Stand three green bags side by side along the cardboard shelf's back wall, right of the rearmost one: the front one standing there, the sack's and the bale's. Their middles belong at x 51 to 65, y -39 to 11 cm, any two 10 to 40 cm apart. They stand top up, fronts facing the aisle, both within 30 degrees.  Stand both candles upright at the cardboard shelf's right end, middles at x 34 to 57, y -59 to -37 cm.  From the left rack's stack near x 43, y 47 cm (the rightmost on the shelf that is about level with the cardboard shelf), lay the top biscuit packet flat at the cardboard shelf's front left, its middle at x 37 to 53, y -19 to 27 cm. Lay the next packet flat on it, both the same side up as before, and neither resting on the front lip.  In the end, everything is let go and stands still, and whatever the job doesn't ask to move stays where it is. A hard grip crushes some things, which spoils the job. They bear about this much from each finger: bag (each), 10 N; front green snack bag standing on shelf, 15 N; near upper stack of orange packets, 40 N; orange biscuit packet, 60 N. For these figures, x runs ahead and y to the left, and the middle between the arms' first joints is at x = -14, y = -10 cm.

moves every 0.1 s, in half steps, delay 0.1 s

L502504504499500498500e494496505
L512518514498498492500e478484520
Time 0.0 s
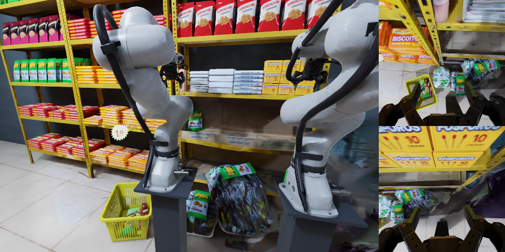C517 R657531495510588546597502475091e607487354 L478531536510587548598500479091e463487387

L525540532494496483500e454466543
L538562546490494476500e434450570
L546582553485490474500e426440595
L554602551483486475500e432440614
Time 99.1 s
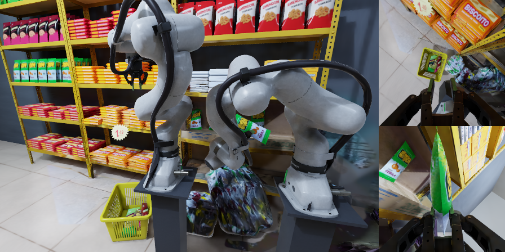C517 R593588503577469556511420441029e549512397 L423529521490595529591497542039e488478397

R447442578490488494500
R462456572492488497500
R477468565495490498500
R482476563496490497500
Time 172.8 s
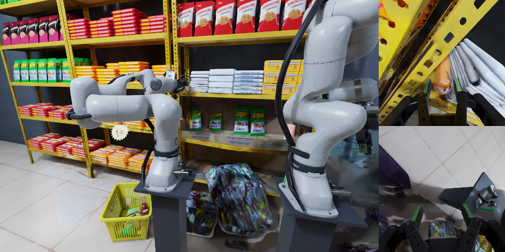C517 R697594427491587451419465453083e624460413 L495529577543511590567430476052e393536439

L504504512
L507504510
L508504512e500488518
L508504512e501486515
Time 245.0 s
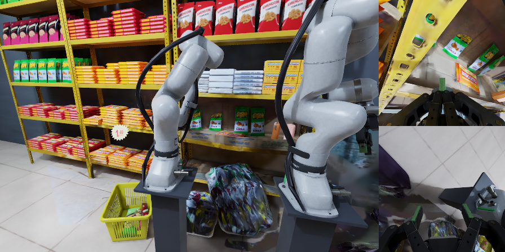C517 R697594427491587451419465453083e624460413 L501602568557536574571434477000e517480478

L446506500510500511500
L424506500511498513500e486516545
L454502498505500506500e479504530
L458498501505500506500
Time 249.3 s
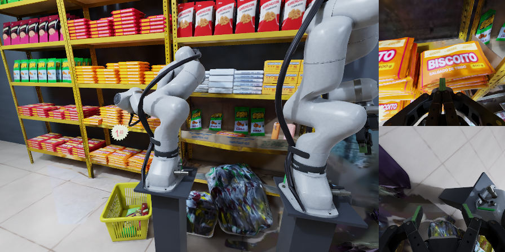C517 R697594427491587451419465453083e624460413 L427587588536551578591500458000e505498507

L516502541
L521500552
L531504572e505500497
L519504547e503496496
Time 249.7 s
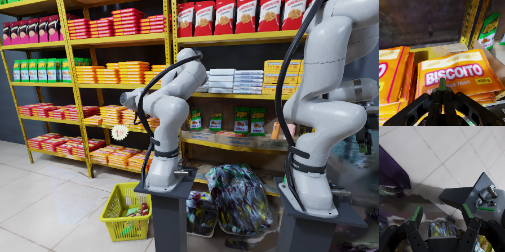C517 R697594427491587451419465453083e624460413 L432588598536551578591500458000e507499507

L517500543
L521498552
L533502571500498500500
L519504547
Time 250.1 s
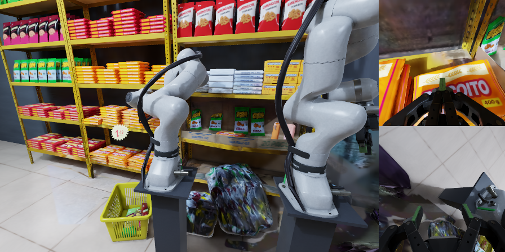C517 R697594427491587451419465453083e624460413 L437588609536551578591500458000e508500507

L517504543
L521502552
L527504567e496512509
L519516551e495514512
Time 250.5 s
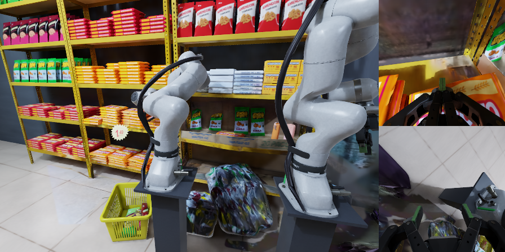C517 R697594427491587451419465453083e624460413 L442589619535552578591500459000e509504509

L508524534
L497522504
L489516483
L483502461
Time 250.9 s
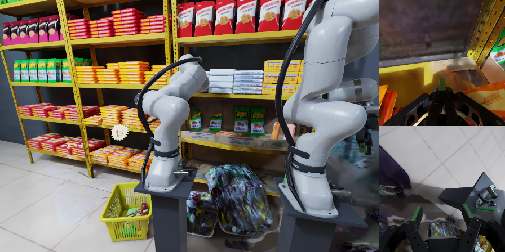C517 R697594427491587451419465453083e624460413 L444593624535552578591500459000e509506511

L481502449
L486492453
L491482464
L487480455500500500514
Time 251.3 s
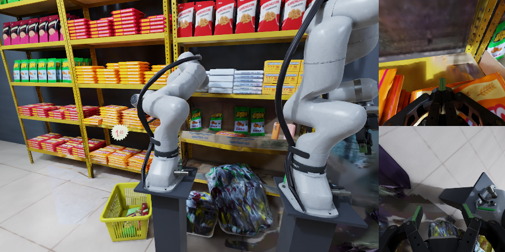C517 R697594427491587451419465453083e624460413 L440592616535551578591500459000e508503509

L479484439500498500505e488460479
L478492437e484462481
L481490443
L478496442500502500507
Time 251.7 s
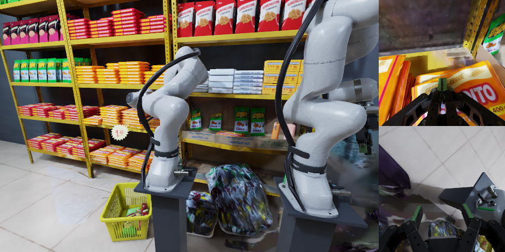C517 R697594427491587451419465453083e624460413 L435589605534552579592500460005e506496506

L475498432502502499507
L486496458502500499505
L486496458499500498506
L481498449499502498506
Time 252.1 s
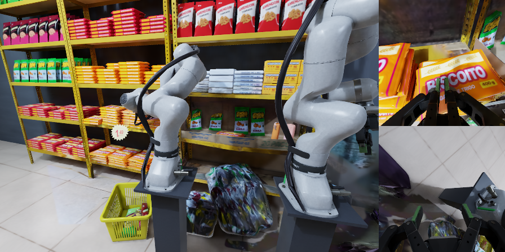C517 R697594427491587451419465453083e624460413 L430589593534552578592499460015e503493504

L472494431
L483494457e476476492
L481496471496502488506e460480500
L474496470492504479506
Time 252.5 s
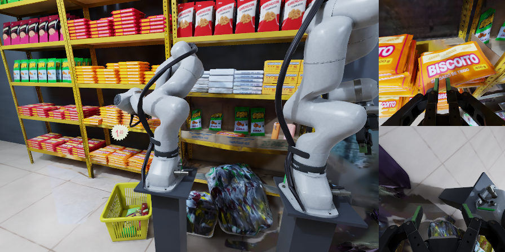C517 R697594427491587451419465453083e624460413 L426588583536551578591497460020e499491505

L455494469492506470510
L460494482492506466505
L466496495489508465509
L467496492488508466505
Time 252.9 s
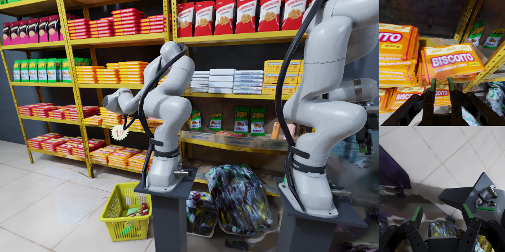C517 R697594427491587451419465453083e624460413 L419587577549547573587474458030e484491509

L466496490488508468511
L471498492491506473506
L480498496494506479505
L491498500496502488500e469504500
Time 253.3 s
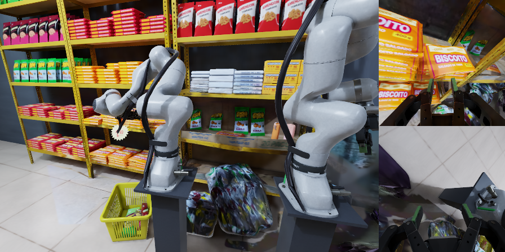C517 R697594427491587451419465453083e624460413 L413586575562540567577453457041e469495513

L491498500498502492506e472502498
L490498498497502490506
L485496496496504487500
L482498495496504487500
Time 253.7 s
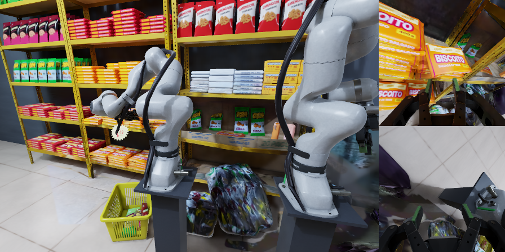C517 R697594427491587451419465453083e624460413 L411586574566536565572445457047e463497513

L486498498496502487500
L491498500497502490500
L496498502
hold
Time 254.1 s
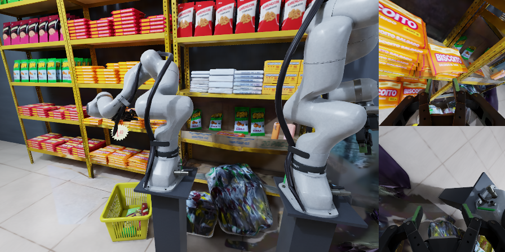C517 R697594427491587451419465453083e624460413 L408586573570532564567439458047e457500514

hold
hold
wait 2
L504506504492500488500
L508510507483500475500
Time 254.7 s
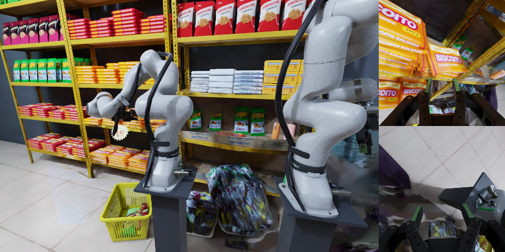C517 R697594427491587451419465453083e624460413 L409586574571532563565435460047e456501514

L507514510480502470500
L504514507482502469500
L506512508482502469500
L507512510480502470500
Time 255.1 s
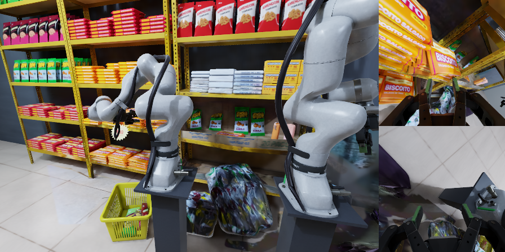C517 R697594427491587451419465453083e624460413 L411589575578523558547417470047e451506515

L506510513480500470500
L506510513483500470500
L506512508483500470500
L506512508482502469500
